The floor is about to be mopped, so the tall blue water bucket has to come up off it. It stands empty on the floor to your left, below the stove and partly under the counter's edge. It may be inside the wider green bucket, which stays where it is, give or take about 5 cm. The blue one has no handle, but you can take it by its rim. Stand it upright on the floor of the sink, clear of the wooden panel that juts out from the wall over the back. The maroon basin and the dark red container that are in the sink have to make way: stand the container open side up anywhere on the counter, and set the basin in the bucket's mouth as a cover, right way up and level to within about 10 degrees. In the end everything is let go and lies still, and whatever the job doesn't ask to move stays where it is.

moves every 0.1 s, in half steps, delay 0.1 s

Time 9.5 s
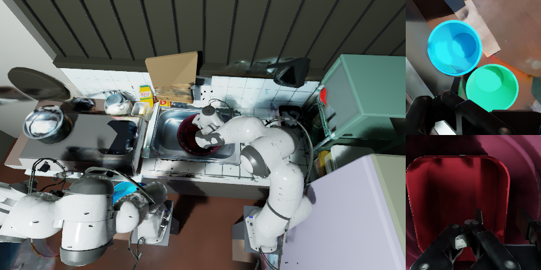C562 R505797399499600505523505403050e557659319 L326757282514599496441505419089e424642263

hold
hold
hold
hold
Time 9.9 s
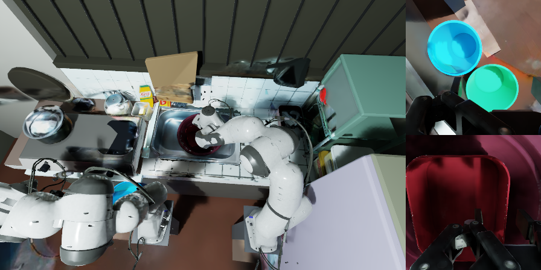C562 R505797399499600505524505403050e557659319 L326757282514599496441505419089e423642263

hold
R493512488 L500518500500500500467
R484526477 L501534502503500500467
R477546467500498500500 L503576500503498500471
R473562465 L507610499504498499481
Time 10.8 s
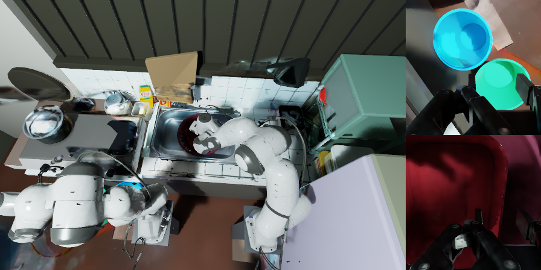C562 R501809393499600504527504404050e553664323 L326779285513599507444513418056e412642279

R502524503503506500500 L503640478490502497500
R502522506504506499500 L507662479493500498500
R501522507504504499500 L514682472494500495500
R501520507504504499500 L516688472495500494500
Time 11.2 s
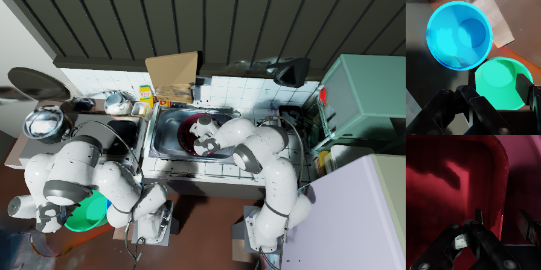C562 R500813393498600504527504404050e552666325 L326798285511599507444512418056e397650301

R502518506503506500500 L511686479499500493500
R503510508503506500500 L507682487505500494500
R503506508503506500500 L505680494508498494500
R503502508503506500460 L503680498509498495500
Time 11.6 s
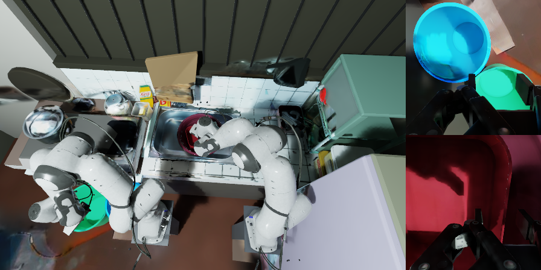C562 R500815393498600504527504404050e551668326 L328823282512599507445513418056e379665311

R503500508502506499460 L503680500510498497500
R505500506502506499460 L501682504510496497500
R504500505502506499462 L502682506510496497500
R505500504502504499471 L501684507512496499500
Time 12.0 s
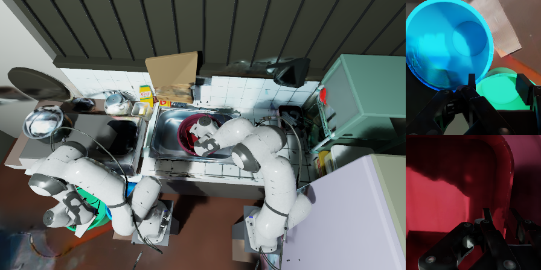C562 R500815393498600504526505404020e551668326 L329848281513599510446516418056e364684309

R503500500502502499480 L499684508512496499500
R500480500502502499489 L499684508513494500500
R499460498 L497684510511494501500
R500406497 L497676510511494501500
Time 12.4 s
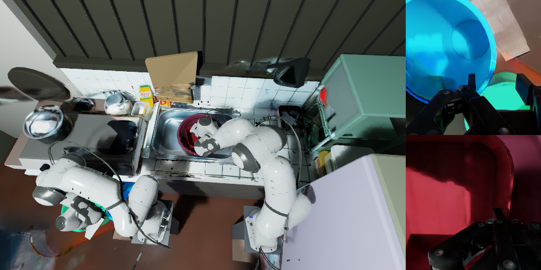C562 R500814394498600505524505403003e552666325 L330872280514598514446520418056e354705304

R505356496 L497666512511494501500
R517318487 L495636514510494503500
R530300474 L491608515510494503500
R537328463 L491568517507494502500
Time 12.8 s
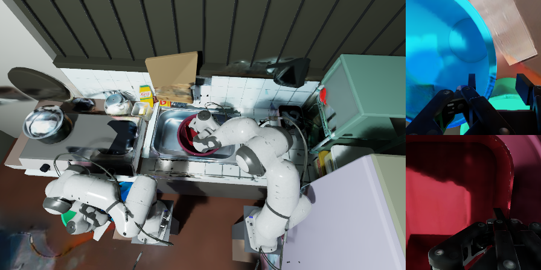C562 R500795397499600507524507403003e555659318 L331893279514597517447522418056e351723299

R540366457 L489538519507494502500
R533422457494498502497 L490516520507494502500
R523462462494496502497 L493506521507494502500
R514486466492494503497 L497502520506494501500
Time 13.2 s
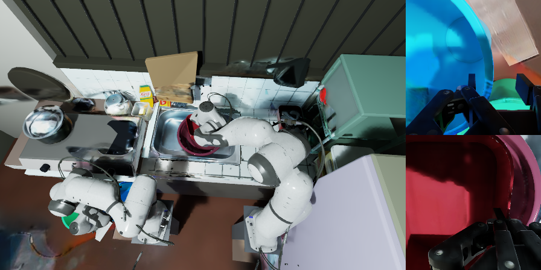C562 R504779395500600509523508403003e561651309 L329897279514598517446522418056e351730298

R511494471492494503497 L502502519506494501500
R507494477492496503497 L504502515506494501500
R504490479495496504497 L503500510
R505488484495496504497 L501498504
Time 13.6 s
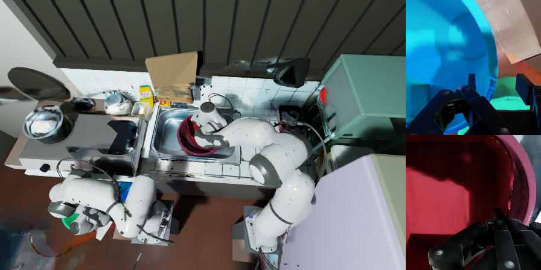C562 R505780393499600507523506403003e562650308 L330898281513597520449524417056e351730297

R505488486
R504490492 L498496501
R502494496 L500496503
L500496503
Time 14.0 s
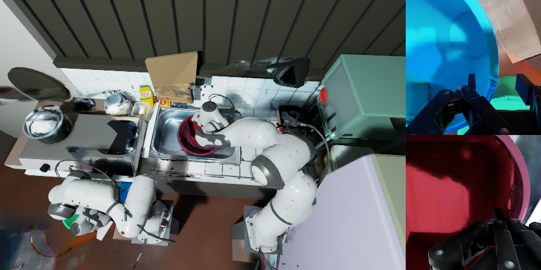C562 R505778392498600505525505403003e563649307 L329898281512597521449524417056e351730295

L501496502
R498504501 L500496500
R500504503 L500496500
R500504503 L500496500
R498504504
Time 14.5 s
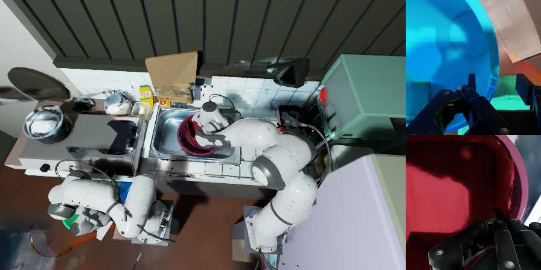C562 R505778391498600505525505403003e564649307 L329898282512597521449524417056e351730295

R498504504 L503498500
R498504504 L504498499
R498504504 L504498499
R498504504 L504498499
R516500498 L503506500504502495500
R534496494 L503514500511502491500
R581490483 L501534504519502485500
R620480473 L498552504525500483500
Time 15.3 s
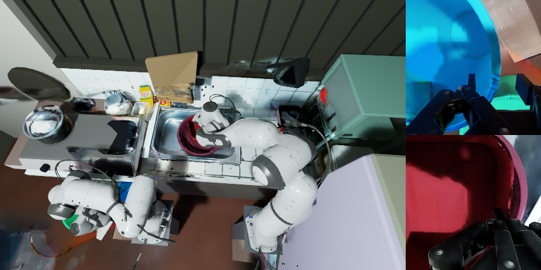C562 R509779391499600504525504403003e565648305 L330898283514596524448528419056e351731295

R655470458503506500497 L499570506521498484500
R673462449506512501497 L505584506514498489500
R676462440506530501497 L509584508508498491500
R671464431508544501497 L510578513505498494500
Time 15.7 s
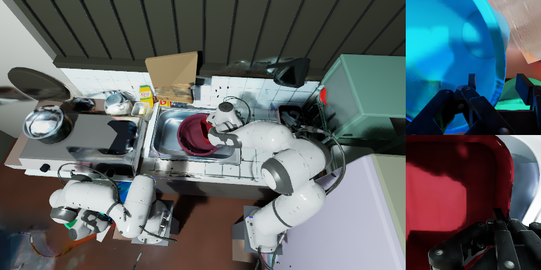C562 R532777387500600502518502402003e572644298 L330904284519593532450537422056e352737292

R653470432508556501497 L507566515504498495500
R635476433508564501497 L504556515
R615480439508568501497 L503548510e513548477
R602484446507570499497 L502542509e512542476
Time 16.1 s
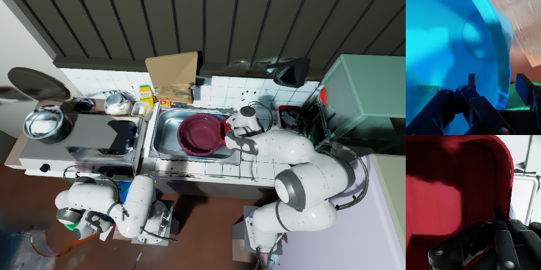C562 R555775378501600502489503401003e579640285 L331911286520593532450538422056e353743291

R597484453507572499497 L501538504
R597486455507572499497 L499534498
R597492458506570498497 L499530496
R597496458506568498497 L499528496
